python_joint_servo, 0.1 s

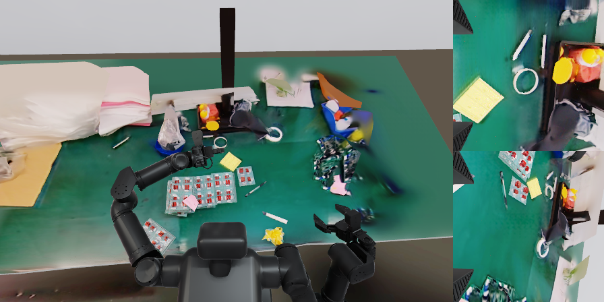R joints 25 -21 -75 -153 1 73 96, 269 -450 275, 76 31 -58, 38 -92 0, 108. L joints 83 143 81 -92 145 16 57, 619 66 203, 53 -15 -84, 5 -98 20, 108. Camera -97 -28 1357, 53 1 -85, 0 -100 -1
right.servo_j([0.428, -0.361, -1.310, -2.676, 0.021, 1.282, 1.677])
right.gripper.move(0.108)
left.servo_j([1.442, 2.495, 1.420, -1.605, 2.539, 0.288, 0.993])
left.gripper.move(0.108)

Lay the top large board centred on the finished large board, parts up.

left.servo_j([1.502, 2.642, 1.418, -1.536, 2.676, 0.221, 1.141])
